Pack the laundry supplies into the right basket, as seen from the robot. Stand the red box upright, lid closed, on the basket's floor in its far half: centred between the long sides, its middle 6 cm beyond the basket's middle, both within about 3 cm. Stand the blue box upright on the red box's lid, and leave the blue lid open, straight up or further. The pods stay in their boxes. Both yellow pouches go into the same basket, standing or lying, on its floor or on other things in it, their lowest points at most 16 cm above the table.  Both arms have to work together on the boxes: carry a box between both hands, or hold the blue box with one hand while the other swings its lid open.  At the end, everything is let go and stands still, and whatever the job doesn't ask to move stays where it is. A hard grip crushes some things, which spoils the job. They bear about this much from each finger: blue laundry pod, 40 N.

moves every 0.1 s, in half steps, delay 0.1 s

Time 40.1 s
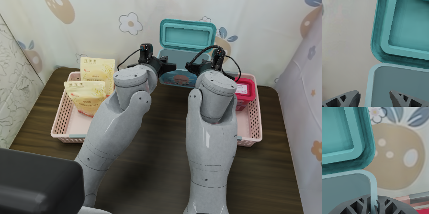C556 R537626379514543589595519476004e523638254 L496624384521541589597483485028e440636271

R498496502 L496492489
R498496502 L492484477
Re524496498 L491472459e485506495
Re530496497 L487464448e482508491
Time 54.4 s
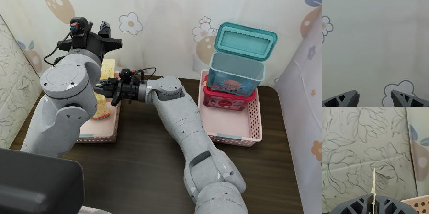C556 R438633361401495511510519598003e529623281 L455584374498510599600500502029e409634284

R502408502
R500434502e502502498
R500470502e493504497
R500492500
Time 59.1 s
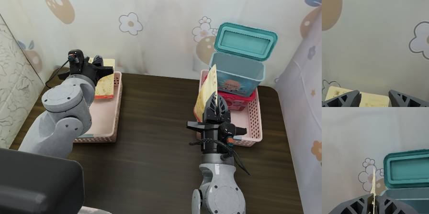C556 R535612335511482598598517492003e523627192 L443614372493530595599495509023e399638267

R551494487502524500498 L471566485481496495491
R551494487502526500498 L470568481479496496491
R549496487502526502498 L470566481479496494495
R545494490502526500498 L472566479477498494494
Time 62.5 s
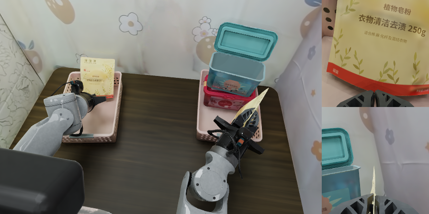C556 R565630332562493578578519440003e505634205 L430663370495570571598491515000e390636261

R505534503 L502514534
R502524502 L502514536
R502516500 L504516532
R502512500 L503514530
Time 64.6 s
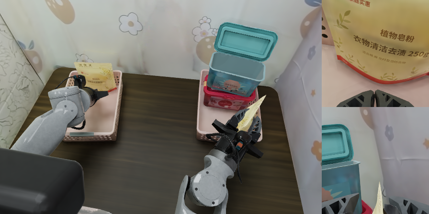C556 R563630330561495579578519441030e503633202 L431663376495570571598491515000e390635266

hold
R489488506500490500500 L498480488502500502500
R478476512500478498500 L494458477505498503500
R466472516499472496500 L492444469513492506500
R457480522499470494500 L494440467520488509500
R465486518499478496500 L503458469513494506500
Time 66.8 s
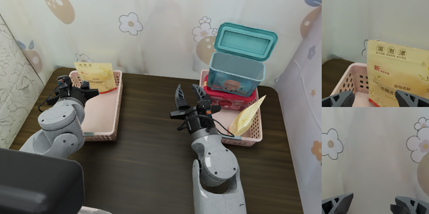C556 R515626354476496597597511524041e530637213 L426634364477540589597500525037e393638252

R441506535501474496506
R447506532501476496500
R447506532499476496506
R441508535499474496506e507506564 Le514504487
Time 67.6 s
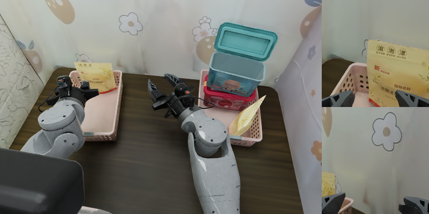C556 R492631366443498582582508557057e535639235 L426634364477540589597500525037e395638250

R447506534502476498507
R441508537502474498507
R445506534502476498500
R447506534501476496500
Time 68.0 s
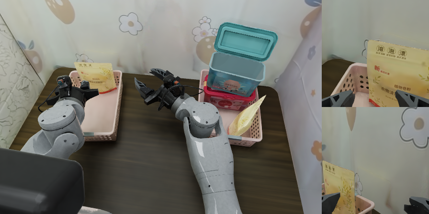C556 R480633372429499570570507571065e536637249 L426634364477540589597500525037e395638250

R443508534499474496500
R447506534502476498500
R457504530502480498500
R466504524500484498500
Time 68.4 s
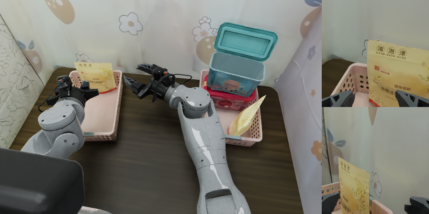C556 R469636378417501556556506582065e534633263 L426634364477540589597500525037e395638250

R471500521502488498500
R476502516502490498500
R480502514500490498500
R486500511500492498500 Le507502493
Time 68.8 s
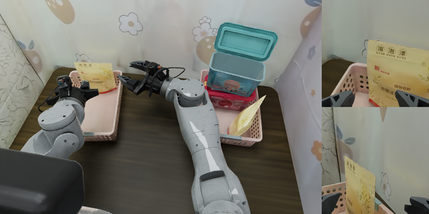C556 R463637381413502549549505587065e531629271 L426634364477540589597500525037e395639250

R490498510 Le507502493
R489500508502494500500
R489500506502492498500
R489498508
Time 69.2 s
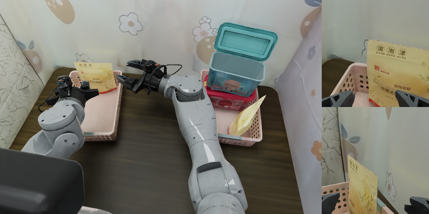C556 R461637382410502544545505589065e529626276 L426634364477540589597500525037e396639250

R489498508502496500500
R493500505
R499498504
hold
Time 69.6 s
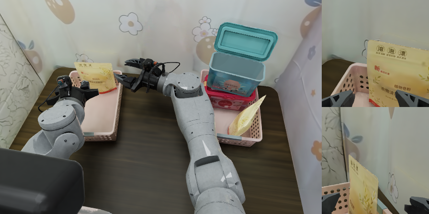C556 R459637383410502542543505590065e528625279 L426634364477540589597500525037e396639249

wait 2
R481500507
R462502513500498502500
R448502517501498504500
R447504520503498504500
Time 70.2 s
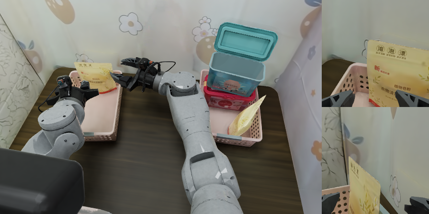C556 R454637385409501542542505591065e525623281 L426634364477540589597500525037e396639249

R445502520
R447502522501498504500
R456500518
R466500516
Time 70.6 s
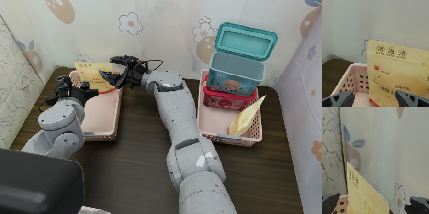C556 R442638389409498540540505591065e516617288 L426634364477540589597500525037e396639249

R483498509
R494498501
R499500494500502500486
R500504488500502500486
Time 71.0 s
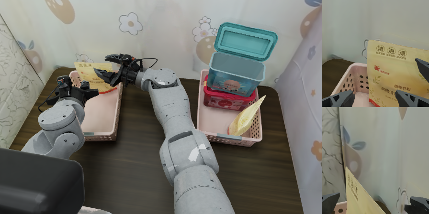C556 R440637390409497541540505591063e514615290 L426634364477540589597500525037e396639249

R499506482500500498480
R499506480500500498486
R499506480500500500477
R497508480500500500483
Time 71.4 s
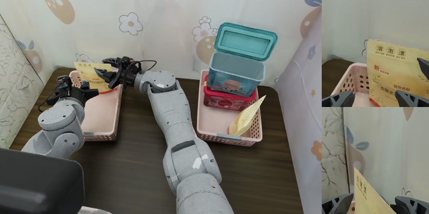C556 R439637387409497541541504591036e515620286 L426634364477540589597500525037e396639249

R497506482500500498476
R497506484500500498484
R500504490500500500485
R501506494498500500492
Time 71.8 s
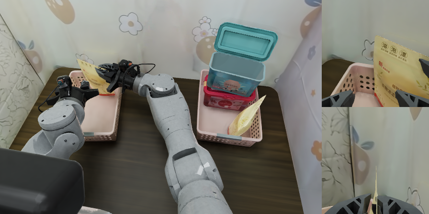C556 R438637384409497541540504591006e516623282 L426634364477540589597500525037e396639249

R501506496
R502504498
R504498499
R504490499
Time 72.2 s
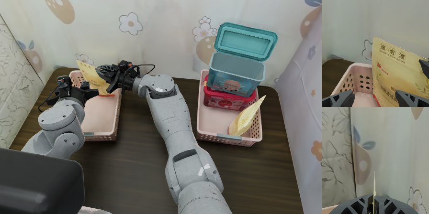C556 R438637383409497540540505591003e517623282 L426634364477540589597500525037e396639249

R502470500
R502452502
R502428502
R504412501
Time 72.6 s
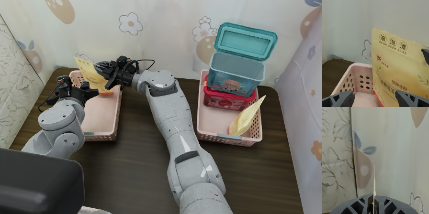C556 R438631383408499540540505591003e518624281 L426634364477540589597500525037e396639249

R502438502
R502476502
R505496503
R505496503
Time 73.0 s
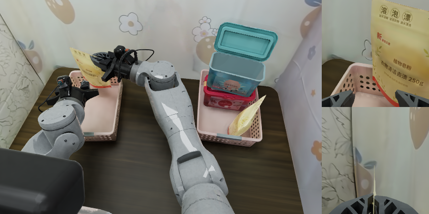C556 R438622383409498540540505591003e519624281 L426634364477540589597500525037e396639249

R505496503
R502496502
R502496502
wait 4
R511474496502510500498
R521452492504520499498
R541458479506526501498
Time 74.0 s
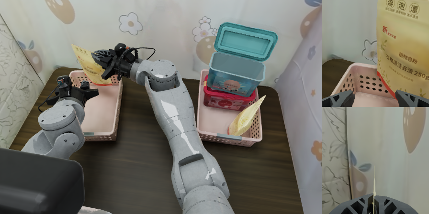C556 R440618383411498546546504589003e520626278 L426634364477540589597500525037e396639249

R556476470506530501498
R546492476502522500498
R544498472502520500498
R558500472504524499498
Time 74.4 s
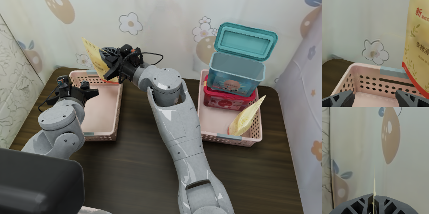C556 R451612379422496563563500578003e524634265 L426634364477540589597500525037e396639249

R556504472502522500498
R556506472502522502498
R559504467502524502498
R559508467502524500498
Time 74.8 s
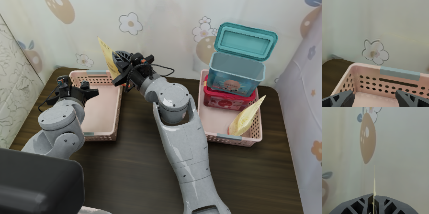C556 R462612374433494574574499567003e526638254 L426634364477540589597500525037e396639249

R559508467502524502498e491514428
R563508467502524502498e487512427
R563508467500524502498
R563506467500524502498
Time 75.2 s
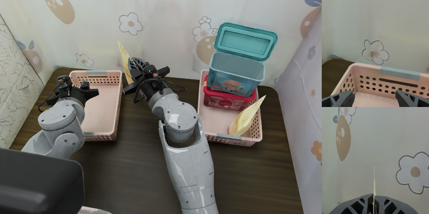C556 R475612368447492585585498553003e525641240 L426634364477540589597500525037e396639249

R563506465502524502498
R565506464502524502498
R537506477500514500498
R537506477500516500498
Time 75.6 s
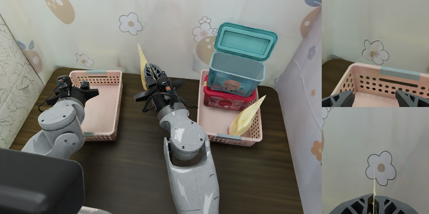C556 R488613362462490592593499538003e524641227 L426634364477540589597500525037e396639249

R554502472500522502498
R563504467500524502498
R539504477500514502498
R539504477500514502498
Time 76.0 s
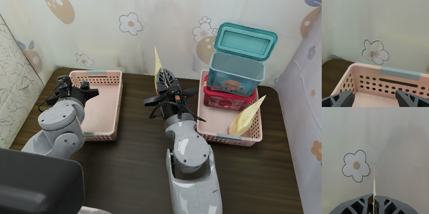C556 R499613357476490596597499524003e522639218 L426634364477540589597500525037e396639249

R554498470502520502498
R565500464500524502498
R537504477500514502498
R537502477500514502498
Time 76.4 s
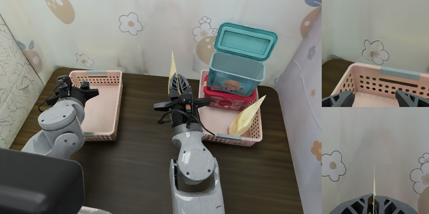C556 R509612352489488599599501511003e520637211 L426634364477540589597500525037e396639249

R554498470500522502498
R565498464500526502498
R537500477498514500498
R538500475498514500498
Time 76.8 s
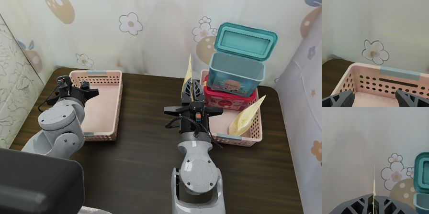C556 R520612346504488599600502497003e516635204 L426634364477540589597500525037e396639249

R551498469500522502498e469486473
R555500468500522502498e465486474
R535500480498514502498
R529500483498514500498
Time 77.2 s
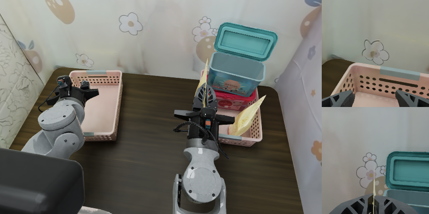C556 R529611341516488598599503484003e512633200 L426634364477540589597500525037e396639249

R527500483500514502498
R525502483500512502498
R520502486498510500498
R516500489500508500498
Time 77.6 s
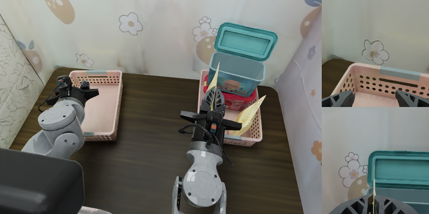C556 R535611338525489596597504475003e509632199 L426634364477540589597500525037e396639249

R512500490500506500498
R511502492500506500498
R509504492498508500498
R509506494498508500498
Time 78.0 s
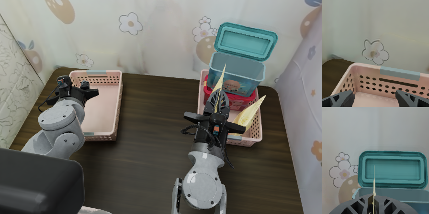C556 R538611337530489595595504470003e508631198 L426634364477540589597500525037e396639249

R505508495500508502498
R503508495500506500498
R500508498
hold
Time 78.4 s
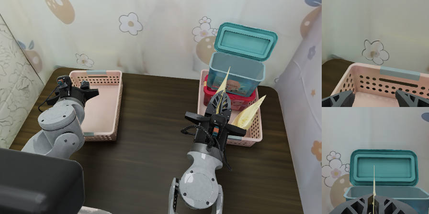C556 R539612336534489593594504466003e506631198 L426634364477540589597500525037e396639249

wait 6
R500520502498500502498
R503540506496502503498
R509558506492502501498
R512562508492502501498
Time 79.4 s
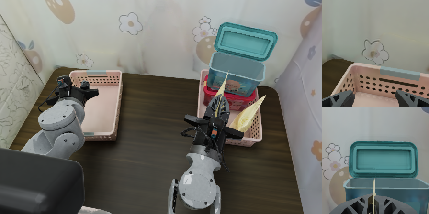C556 R540618336535492593594505465003e505631198 L426634364477540589597500525037e396639249

R512564508494502503498
R510566508492502503498
R507558505494500501498
R505548503496500501498
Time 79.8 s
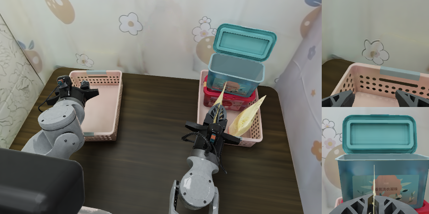C556 R541631338536496593593505464003e505631199 L426634364477540589597500525037e396639249

R504536501
R502526502
R502516502
R502512502
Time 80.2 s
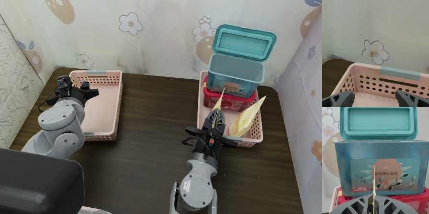C556 R541637338536498593593504464003e506632199 L426634364477540589597500525037e396639249

R502508502500500500528
R502504502500500500528
R502504500500500500519
hold
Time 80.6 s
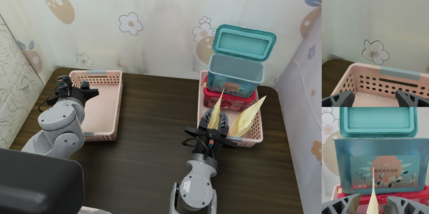C556 R542638338536497593593505464028e506632199 L426634364477540589597500525037e396639249

R499494496
R498484490
R495466483
R490454477
